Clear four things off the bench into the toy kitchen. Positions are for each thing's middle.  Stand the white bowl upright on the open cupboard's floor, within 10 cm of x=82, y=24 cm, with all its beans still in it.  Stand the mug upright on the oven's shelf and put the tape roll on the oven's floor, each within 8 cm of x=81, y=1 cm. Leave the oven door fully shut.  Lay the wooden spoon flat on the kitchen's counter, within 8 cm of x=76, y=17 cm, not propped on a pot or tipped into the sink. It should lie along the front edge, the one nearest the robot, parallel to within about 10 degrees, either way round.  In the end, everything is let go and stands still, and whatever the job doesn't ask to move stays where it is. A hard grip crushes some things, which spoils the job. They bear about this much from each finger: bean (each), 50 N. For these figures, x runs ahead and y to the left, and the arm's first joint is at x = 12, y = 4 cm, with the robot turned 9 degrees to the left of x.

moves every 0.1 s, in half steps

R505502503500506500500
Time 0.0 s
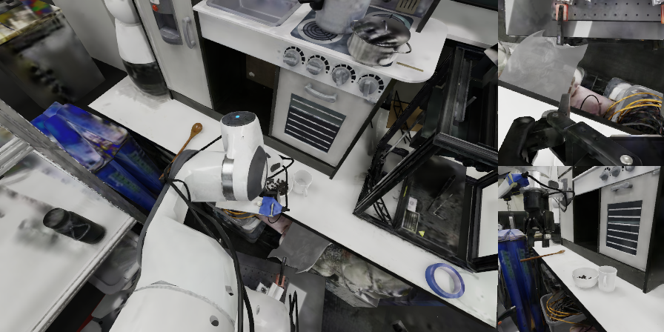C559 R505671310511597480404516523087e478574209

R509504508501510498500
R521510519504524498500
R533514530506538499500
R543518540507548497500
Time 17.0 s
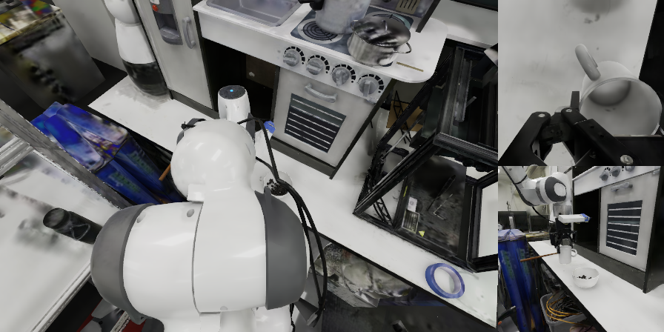C559 R492691366503600500460501408070e489567262

R486548513500496507490
R488542511501496506490
R487538508501496506490
R488534506501496506490
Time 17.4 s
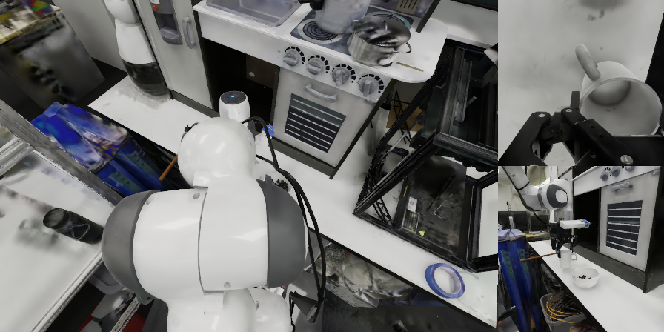C559 R492697367502600500461501408070e489568266

R488530504
R488528504
R489526505
R489522505
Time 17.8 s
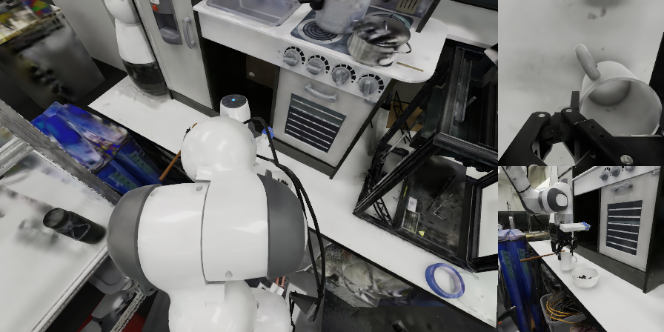C559 R492700367502600500461500408070e489568268

R491520503
R489518502
R489514502501498503518
R491512503501498503518
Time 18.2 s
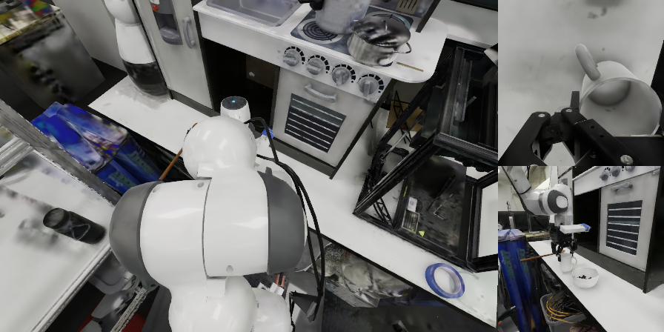C559 R492701367502600500461500408073e490569269

R491510503502498504518
R491508503501498503512
R490510500
R490510500
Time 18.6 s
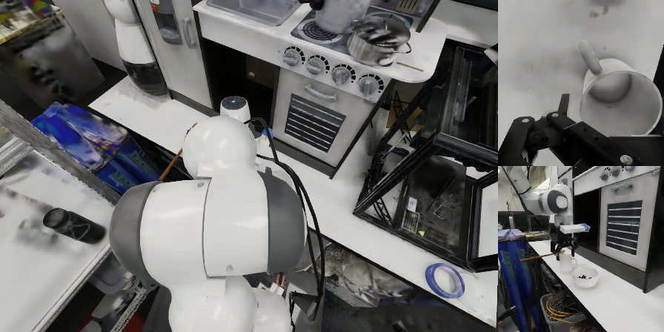C559 R491701367502600500461501408087e490569270

R491510499
R493508500
R497506501
hold
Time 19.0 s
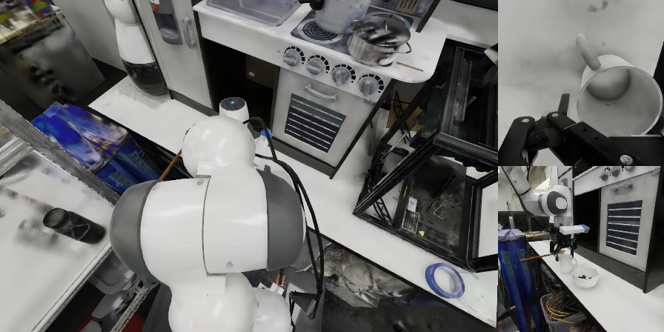C559 R490702367501600500462500408087e489569270

hold
hold
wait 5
R500480500
R500462500
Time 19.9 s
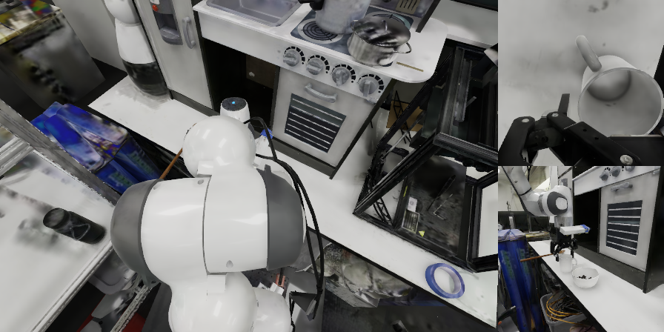C559 R490702368500600500462500408087e489569270

R502428497500504500500
R507398490500506500500
R517408475501520496460
R525428464502532494460
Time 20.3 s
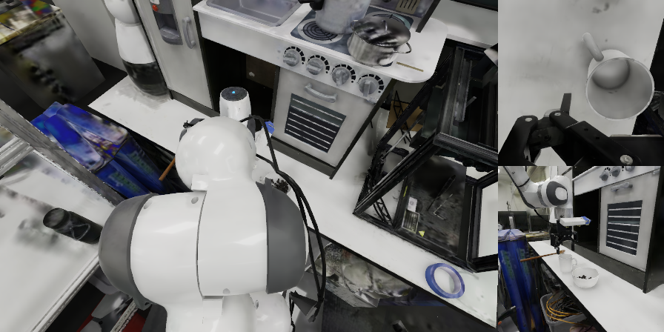C559 R491692369500600503458503409080e489567264

R534462451504544491460
R541486441504550488464
R550498438503554485473
R554500443506554485483
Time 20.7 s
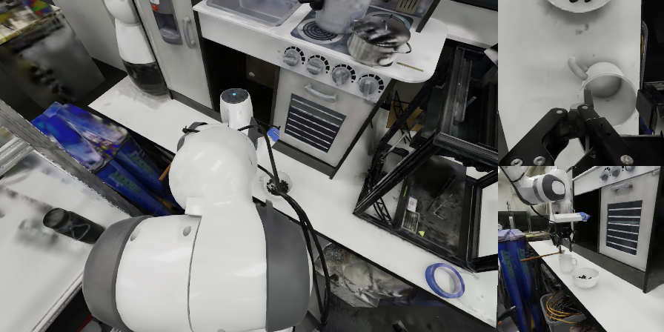C559 R495689363504600504438505422043e489566257

R555500445509556484492
R555500448510556482500
R554498447510556482500
R552498449511556481500
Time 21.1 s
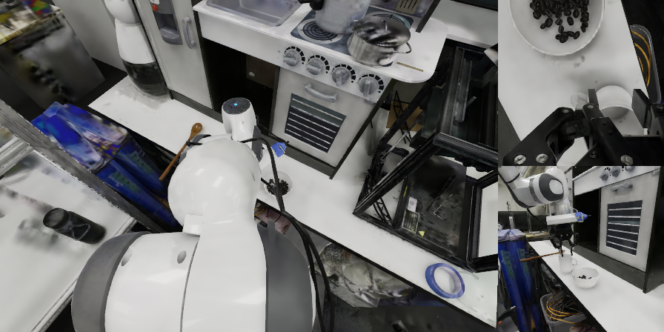C559 R501690357510599505420511441039e488565252

R550496449511554481500
R550496449511554481500
R551500450511554481500
R552502453510552482500
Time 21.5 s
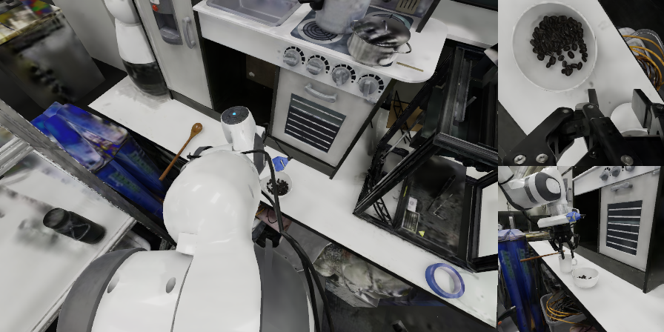C559 R507691351517598505408517465039e487565247

R542500464507538486500
R533508474506524487500
R525514485505514489500
R522518489504508491500
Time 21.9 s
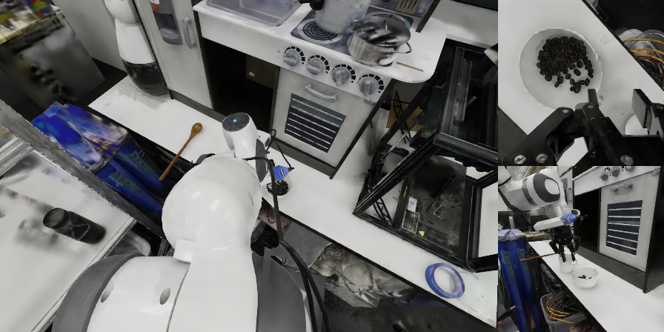C559 R510693348520598505405520476039e487565246

R520520492501506491500
R521520495501506491500
R519522496500504493500
R518522498500504493500
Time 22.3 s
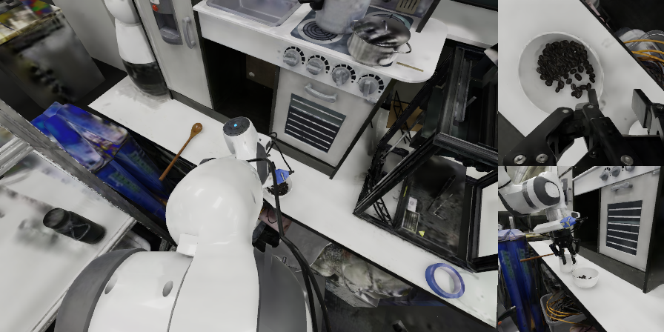C559 R511695348520598506405521477039e487565247

R518522498500504493500
R516516499500504493500
R514510497500504493500
R514504497500504493500
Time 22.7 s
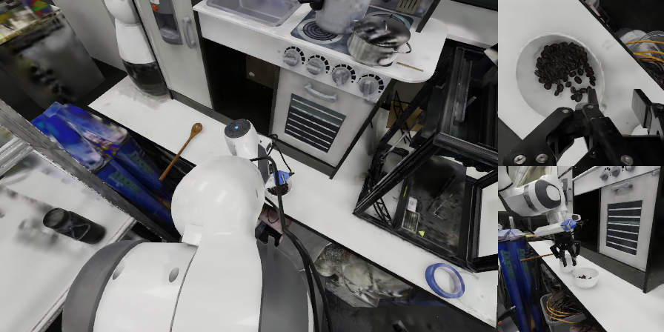C559 R511697348520598505405521478039e487565249

R513502499500502493500
R513500499500502493500
R513500499500502493500
R511502498502502494500
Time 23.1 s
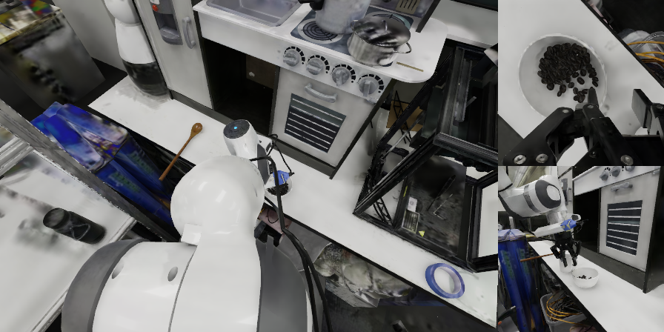C559 R512697348522597505405523478039e487565249

R508502498
R504502498
hold
hold
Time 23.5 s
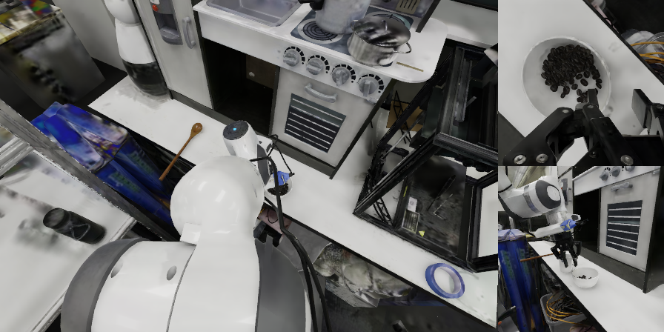C559 R513698347524597506405524479039e487565250

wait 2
R503508499
R507516500
R510532500
R513546502
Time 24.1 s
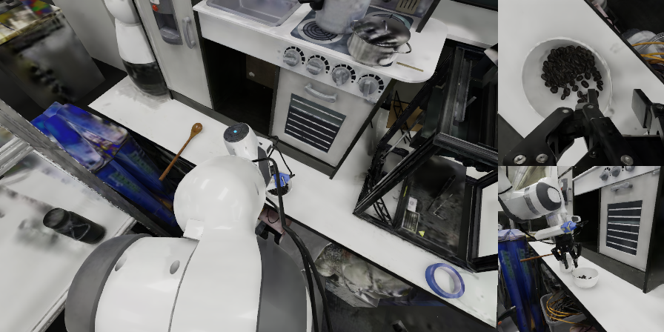C559 R514700347524597506406525479039e487565251

R512550504
R509548504
R507532505
R504518505
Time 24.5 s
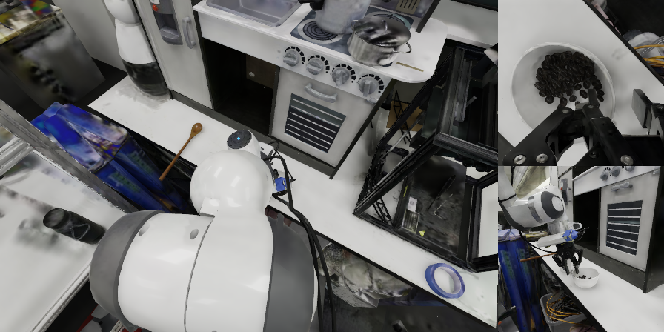C559 R515706347524597506405524479039e490566257

R503506507499502502461
R503498507500500500461
R503496507500500500464
R503496507500500500473
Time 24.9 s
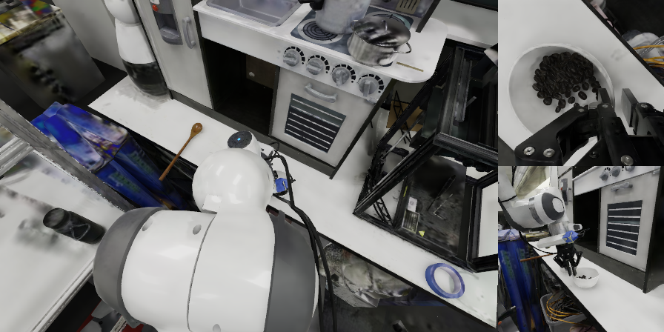C559 R515707347523597506405524479013e490566257

R503496507500500500482
R502498504498500499491
R503500502498500499495
R503498502498500499495
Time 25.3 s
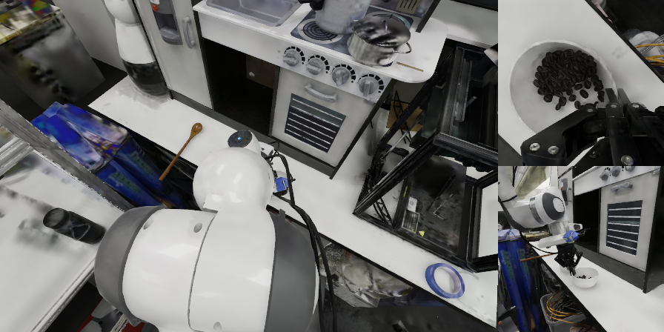C559 R515707348523597506405524479005e490566258

R502498501498500499495
hold
R502498497
R502498497
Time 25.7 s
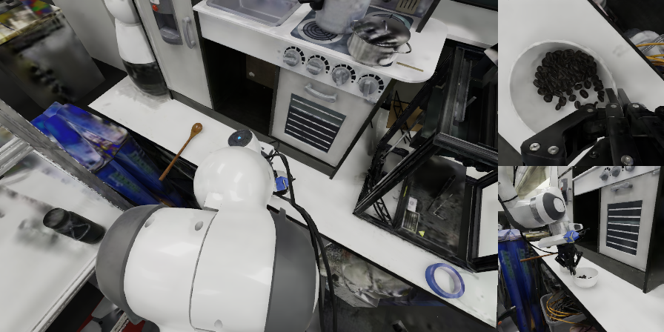C559 R515707348523597506405524479005e490566258

R502498497
R501488498
R501476498
R500448500
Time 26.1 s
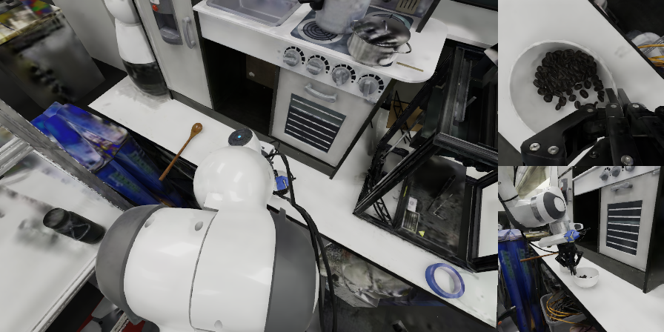C559 R516706348524597505405525479005e490566257

R497420498
R493394495
R489378495
R487376491
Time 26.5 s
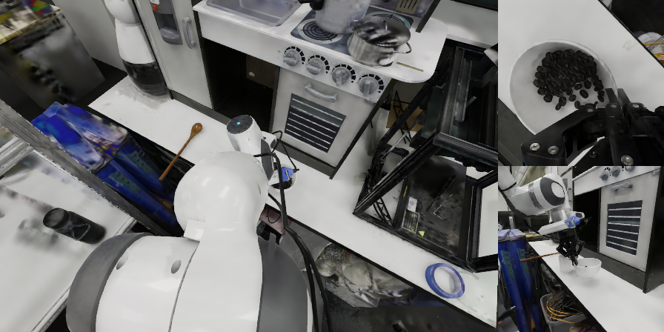C559 R517693349526597504406526480005e487565249

R486380488502498504495
R486408488503498507495
R485432490503496507495
R484462491502496508495
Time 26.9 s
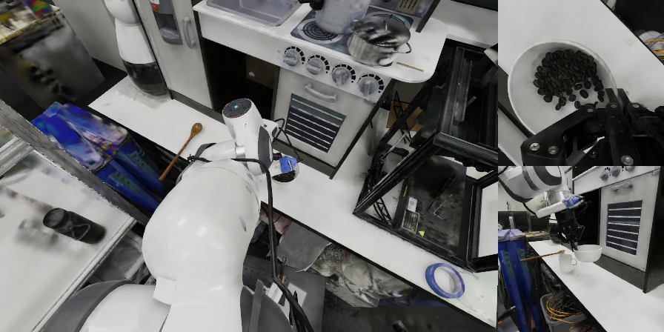C559 R517679348527596505406527481005e484565239

R483484493500496507495
R483494496500496507495
R483498496500496507495
R485498497500496507495
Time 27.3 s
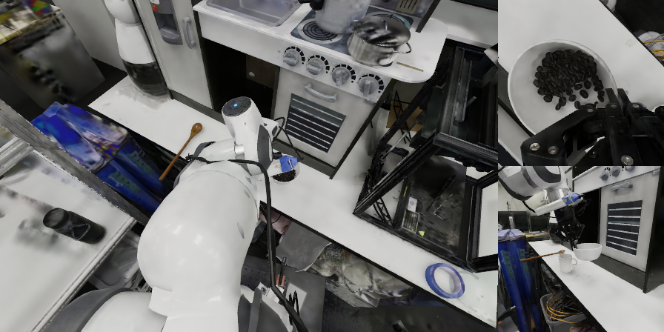C559 R517678348527596505406527480005e484565237

R485498497500496507495
R487498498500498507495
R492496497
R497496498
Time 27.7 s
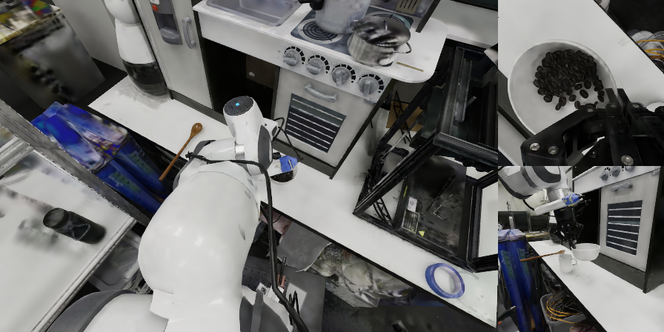C559 R515678348523597505405524479005e484565237

hold
hold
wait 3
R492502509501494498495
R482502519501490498495
